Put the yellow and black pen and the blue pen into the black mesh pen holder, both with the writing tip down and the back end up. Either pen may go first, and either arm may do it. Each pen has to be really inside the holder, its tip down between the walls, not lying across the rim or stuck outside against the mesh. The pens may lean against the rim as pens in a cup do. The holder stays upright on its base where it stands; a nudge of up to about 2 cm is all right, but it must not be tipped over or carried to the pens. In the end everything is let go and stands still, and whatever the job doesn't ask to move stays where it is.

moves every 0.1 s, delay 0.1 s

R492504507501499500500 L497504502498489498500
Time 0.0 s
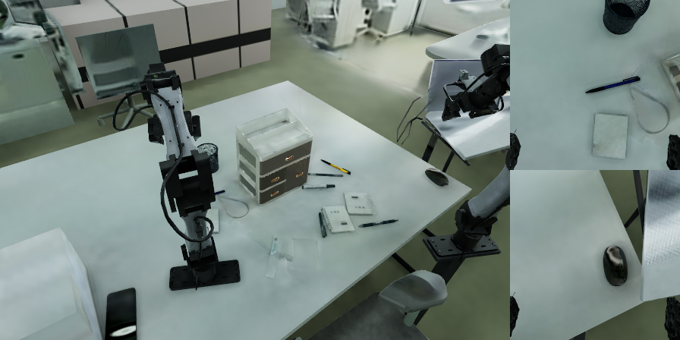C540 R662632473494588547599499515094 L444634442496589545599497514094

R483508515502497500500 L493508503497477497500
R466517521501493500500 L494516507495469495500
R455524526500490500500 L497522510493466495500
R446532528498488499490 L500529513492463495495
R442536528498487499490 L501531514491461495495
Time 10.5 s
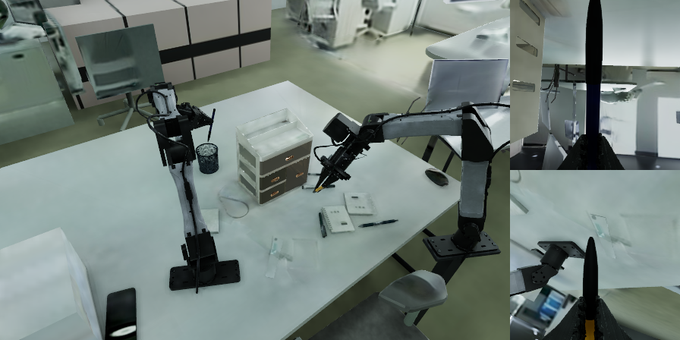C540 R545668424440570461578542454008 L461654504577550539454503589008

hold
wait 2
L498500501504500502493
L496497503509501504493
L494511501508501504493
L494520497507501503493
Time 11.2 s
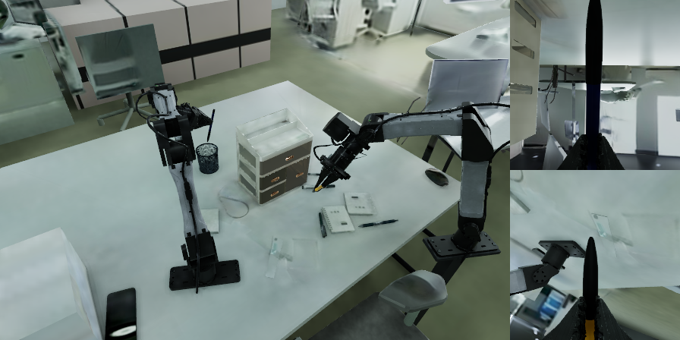C540 R545668425440570461578542454008 L460657505577550540454501589008

L494530493505501502493
L494530492505501503493
L495524493506501503493
L496520495506501503493
L498514495505501502493
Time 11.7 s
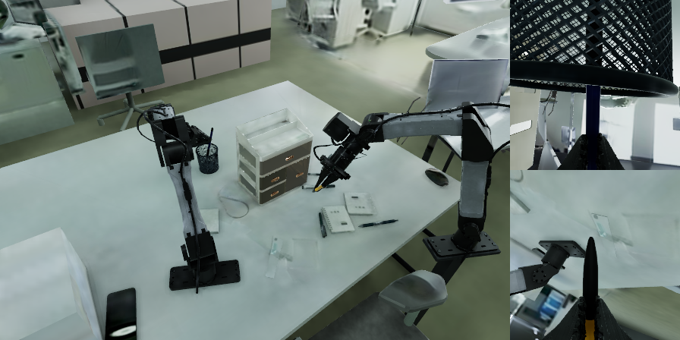C540 R545668425440570461578542454008 L457676502577551538453507588008

L499511495504501502493
L500504496503502502493
L501499496503502502493
L502497496503502501493
L502497497503501501493
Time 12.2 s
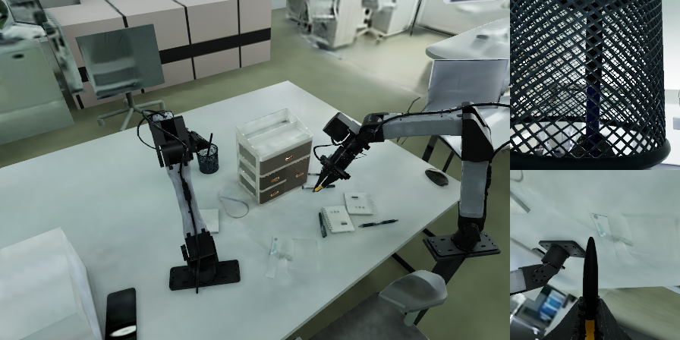C540 R545668425440570461578542454008 L456680502577551538453505588008

L502497497
L502497496
L502496496
L501494497
L501492499
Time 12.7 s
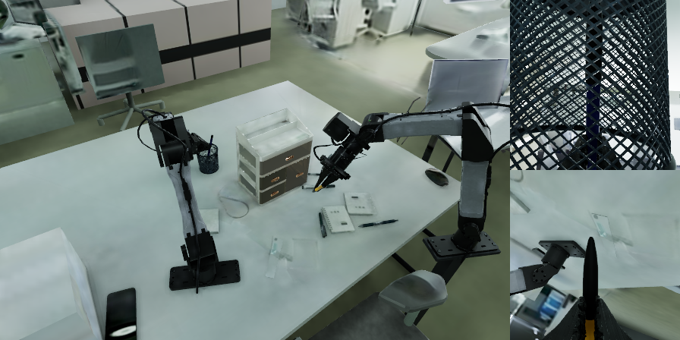C540 R545668425440570461578542454008 L457681501577551538453505588008

L500491499
L500492500
L500494500
L500498500
hold
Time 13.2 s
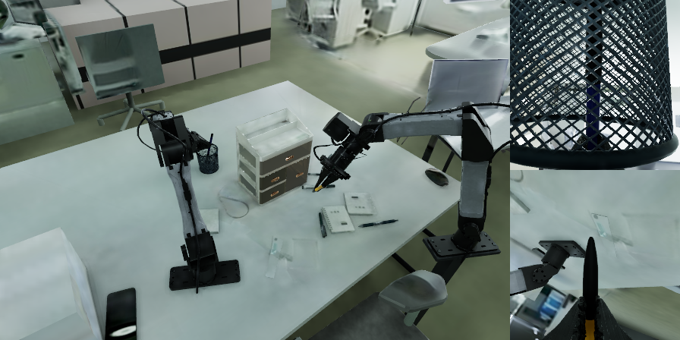C540 R545668425440570461578542454008 L457679501577551539454503589008

hold
hold
L500501500499500500521
L500501500499500500521
L500501500499500500516
hold
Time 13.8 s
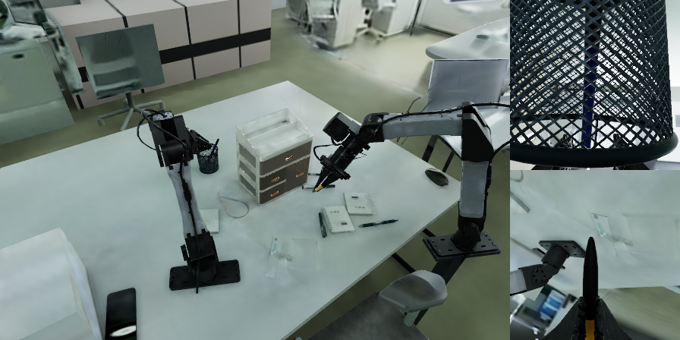C540 R545668425440570461578542454008 L457679501577551539454503589028

hold
hold
L495483494503502503500
L490466486506504507500
L493453471507505510500
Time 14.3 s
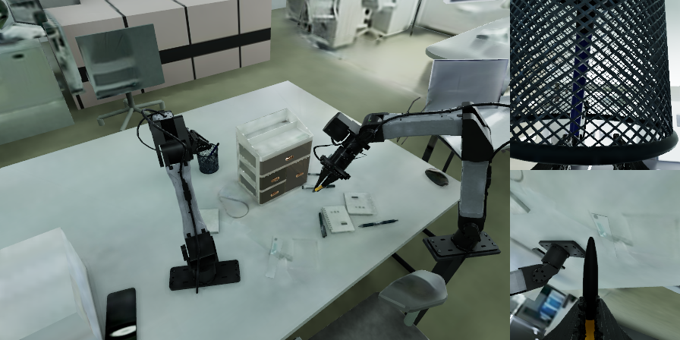C540 R545668425440570461578542454008 L456677500577551539455501589028

L498444457508506512500
L512442445507509514500
L524450437504510514500
L532461435501511513500
L535468435499511513500
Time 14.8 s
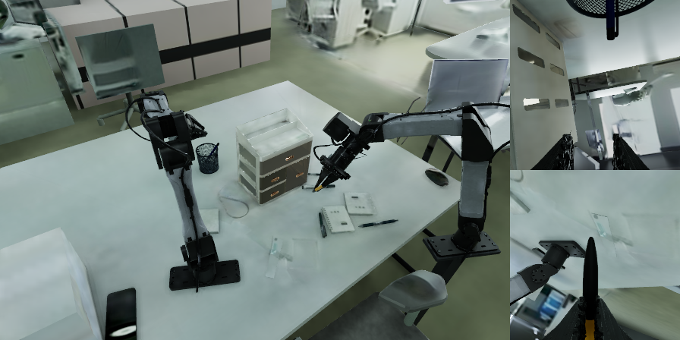C540 R545668425440570461578542454008 L458651483572555542464479591028

L541471437500512514505
L544473437500512514505
L546477438501512515506
L545479440501511515500
L546484443501511515500
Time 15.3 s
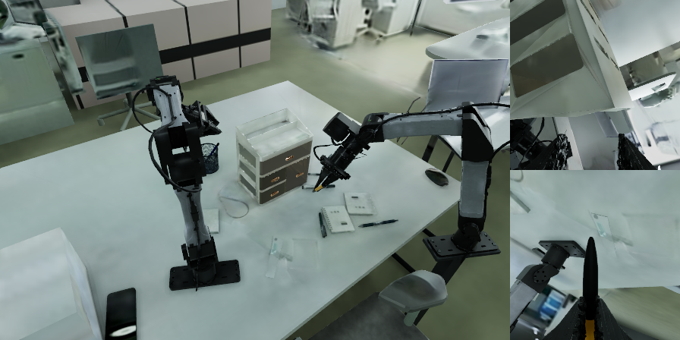C540 R545668425440570461578542454008 L476633459569563537483464592035

L547488446501511515500
L548495450501511515505
L549499453501510514505
L551505458502511514505
L553509464504512513500
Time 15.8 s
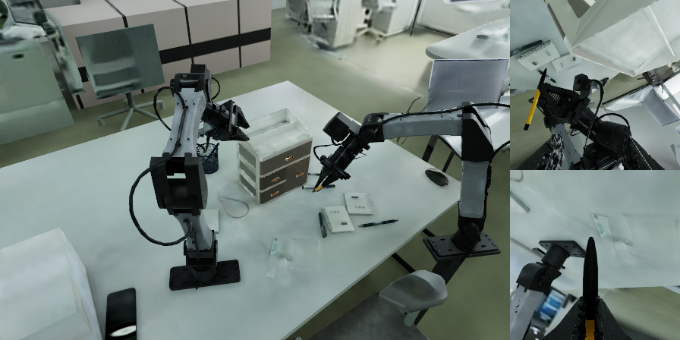C540 R545668425440570461578542454008 L501625435567570526512455588041

L557514471506514512500
L561517477508515511500
L566528485508515511500
L571537491507515510500
L571548497506513510500
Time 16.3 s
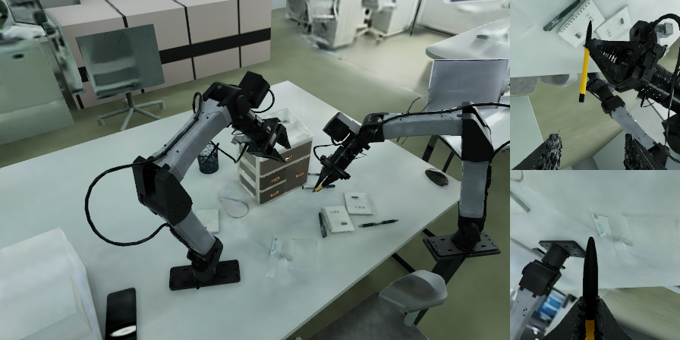C540 R545668425440570461578542454008 L525630416565575509544453576042

L570553499506511510500
L556550502506507508500
L544545506506503506500
L528538510505498504500
L520534510504497504500
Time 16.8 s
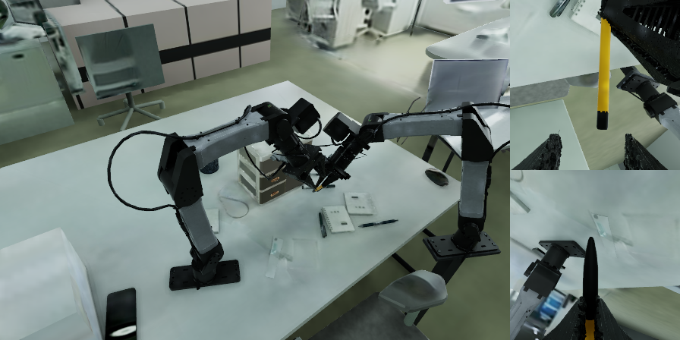C540 R545668425440570461578542454008 L547649409557582496564459565042

L514524509503496503500
L511516510503496503500
L508513510503496502500
L506512509503497503500
L506512508503497503500
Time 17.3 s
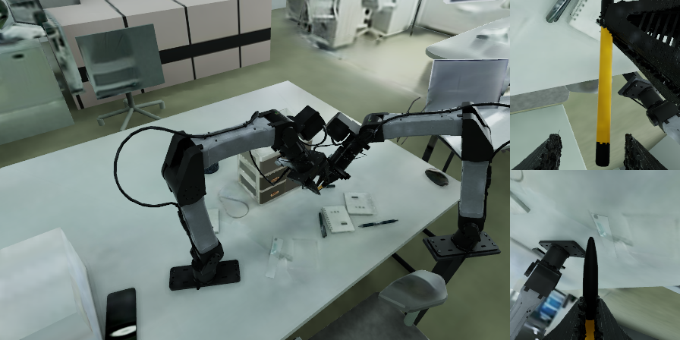C540 R545668425440570461578542454008 L549652410557582497564458565042

L505513508503497503500
L504511507502497503500
L502507505501498502500
L501503503
hold
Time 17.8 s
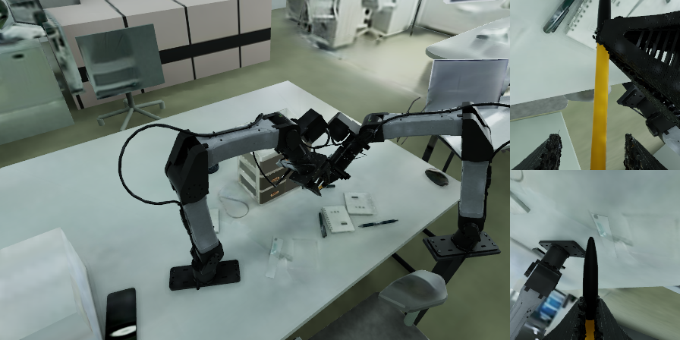C540 R545668425440570461578542454008 L550655412554584500563459565042

hold
hold
hold
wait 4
L500500499500500500460
L500500499500500500460
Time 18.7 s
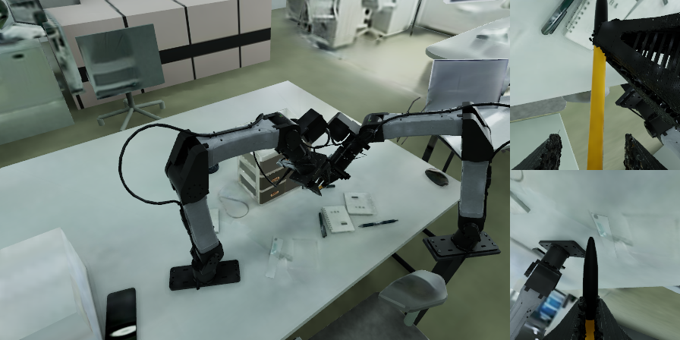C540 R545668425440570461578542454008 L550655412554584501563458565019

L500500499500500500482
L498501498499500501493
L498501498499500501493
L498501498499500501493
R500500500500500500526 L498501498
R500501500500500500526 L498501498
R499500500500500500519 L498501499
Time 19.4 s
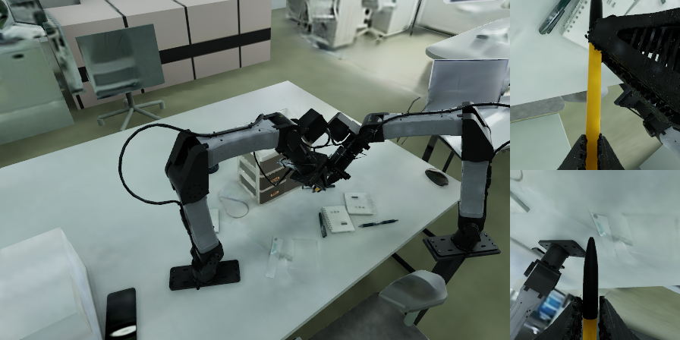C540 R545668424440570461578542454032 L550655412554584501563458565008

hold
R510487500500498500500
R521474501500497500500
R532466505499497499500 L482494495497495502493
R539466512498498497500 L463490488493490505493
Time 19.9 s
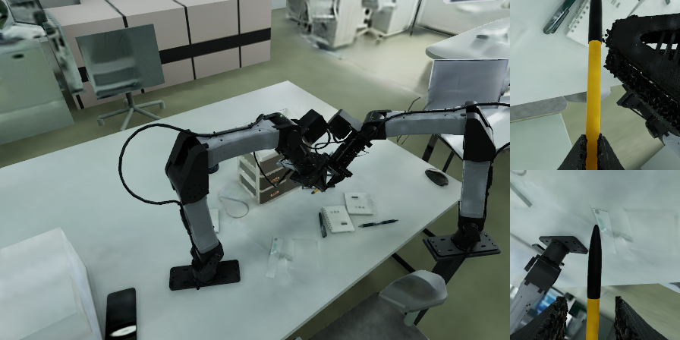C540 R548661425438569461578545456032 L550656411553585500563460566008

R539474517497499496516 L444483485491485505493
R536482517496500494516 L432475485492482504493
R529492512495500494515 L425470497494477503493
R522495508496500494507 L424470505495475503493
R516500501496499495500 L425475514496472503493
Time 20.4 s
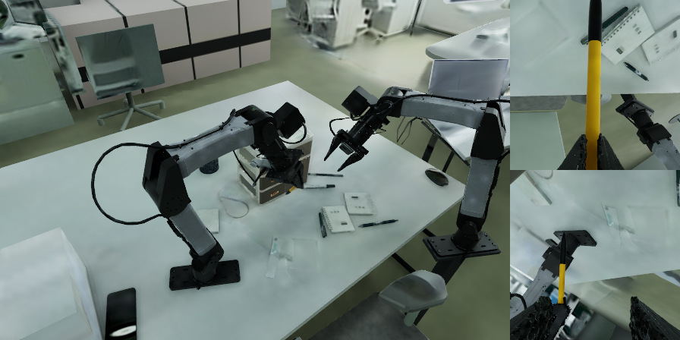C540 R557650435437569464576547455054 L526647410549587505547469582008

R511503497496499496500 L428474519498472501493
R508506495495499496500 L436475532498472500493
R507506496496499496500 L442477542497474500493
R507506496496499496500 L450480551496478499493
R507506497496500496500 L456484556496481497493
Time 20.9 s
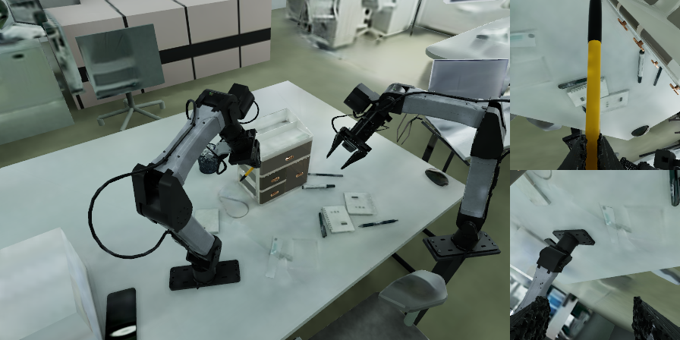C540 R559649435438569463577546456054 L499641428539589521506474597008

R505505498496500497500 L459486558497484495493
R503504499497500497500 L460484558498484493493
R502504499 L461483560499484491493
R500504500 L462484561500483489493
R499504501 L467484564501484485493
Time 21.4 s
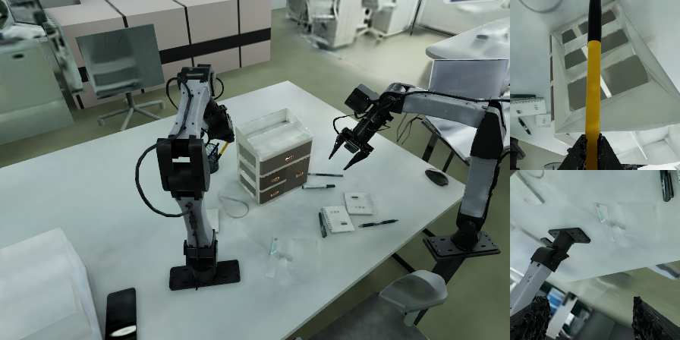C540 R560650434439569461578543454054 L479638456537589528475480595008

R498503501 L472483567502484482493
R498503501 L480488573505489478493
R498503501 L487494576508495475493
R499504501 L488509562508501475493
R499503501 L486519552510504476493
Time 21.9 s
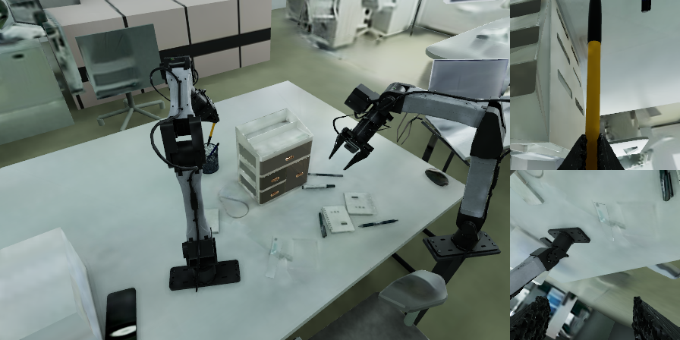C540 R560650434439569461578543454054 L468639481548580535457487590008

R499502501 L485517535510504481493
L485512527510504487493
L492504518509504492493
L498498512508504494493
L501494508507504496493
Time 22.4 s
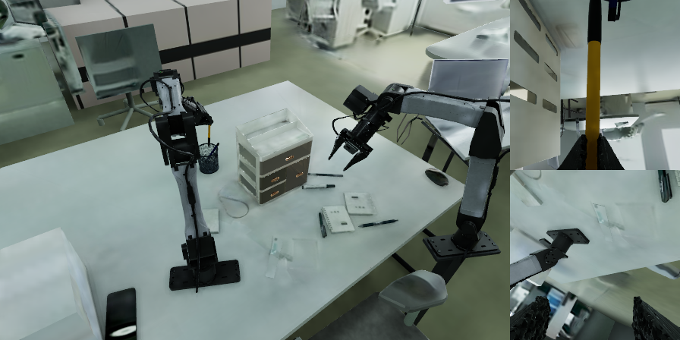C540 R560651434440569461578542454054 L462648492561570538455491589008

L501494506506503497493
L500495505505503497493
L500495505505502497493
L499496505504502498493
L498497504503501499493
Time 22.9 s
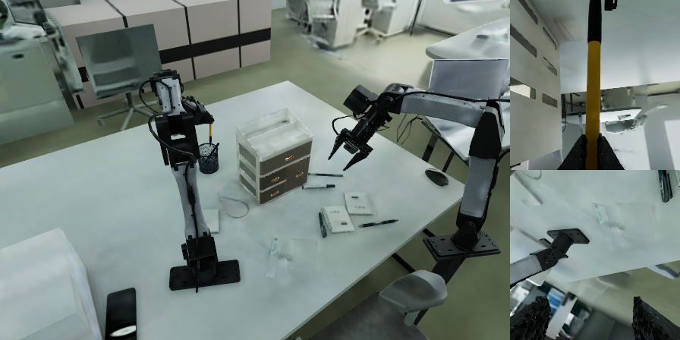C540 R560651434440569461578542454054 L463647493564567539457489590008

L499499503
L499497502
L500496501
L499497500
hold
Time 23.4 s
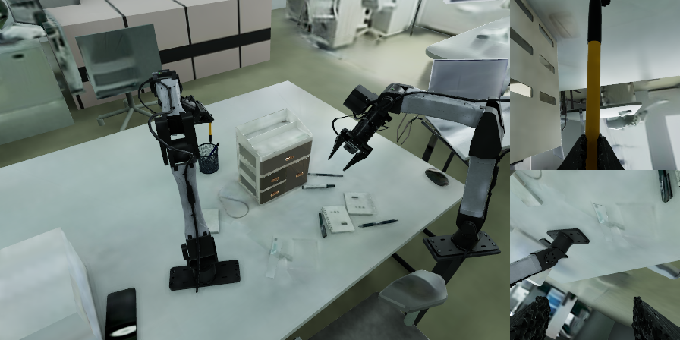C540 R560651434440569461578542454054 L463646494565566539457488590008

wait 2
L498498503505500502493
L496496506510500503493
L495511505510500503493
L495522502508500503493
L496531500506500502493
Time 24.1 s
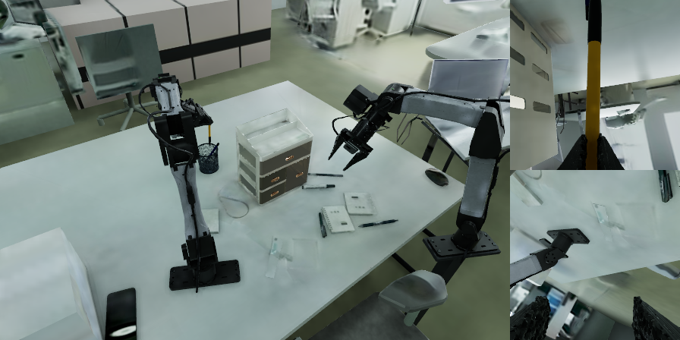C540 R560651434440569461578542454054 L461654495564565541457486589008

L496535501504500502493
L497537500502500501493
L497536500501500500493
L499531499500500500493
L499528498499500500493
